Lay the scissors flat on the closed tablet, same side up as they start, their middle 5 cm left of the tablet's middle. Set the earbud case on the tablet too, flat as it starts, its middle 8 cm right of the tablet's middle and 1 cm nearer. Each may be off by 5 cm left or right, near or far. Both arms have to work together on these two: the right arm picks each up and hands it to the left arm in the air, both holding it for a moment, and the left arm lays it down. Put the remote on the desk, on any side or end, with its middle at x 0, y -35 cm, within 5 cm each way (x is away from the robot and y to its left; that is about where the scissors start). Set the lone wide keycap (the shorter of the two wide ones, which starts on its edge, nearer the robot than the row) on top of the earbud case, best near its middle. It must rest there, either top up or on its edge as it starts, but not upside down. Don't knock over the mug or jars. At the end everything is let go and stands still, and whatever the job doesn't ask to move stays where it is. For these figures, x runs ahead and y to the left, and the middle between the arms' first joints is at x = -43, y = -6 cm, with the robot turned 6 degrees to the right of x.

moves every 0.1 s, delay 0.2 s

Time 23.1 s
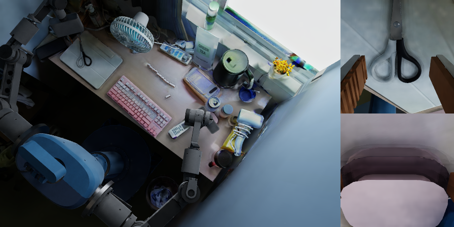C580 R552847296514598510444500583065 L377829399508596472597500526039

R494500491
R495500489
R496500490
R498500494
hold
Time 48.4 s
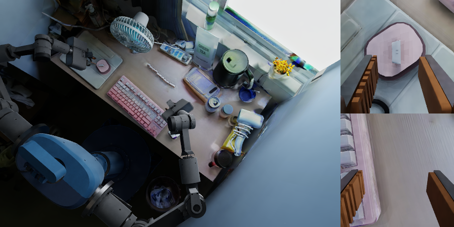C580 R501829312471588538579500562039 L405824369547588501502500400025

hold
hold
hold
hold
hold
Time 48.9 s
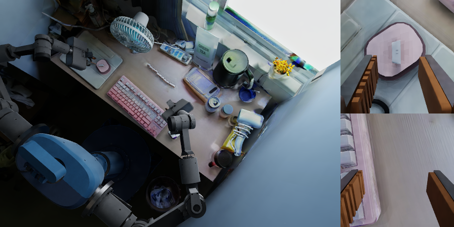C580 R501829312471588538579500562039 L405824369547588501502500400025

done
